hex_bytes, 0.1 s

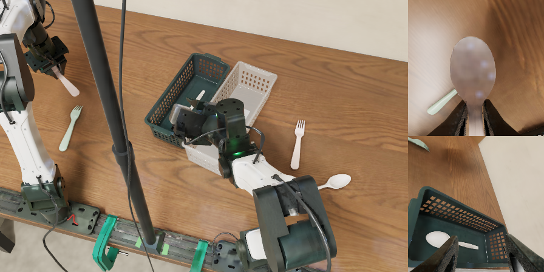R -38 796 590, -59 29 75, 35 -74 57, 45. L -399 845 746, 6 100 5, 77 -8 63, 17. Camera 977, 0 84 54, 100 0 0

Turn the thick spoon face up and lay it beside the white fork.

7B181F7897FC7718AA8F78417E68368047FD899FFF
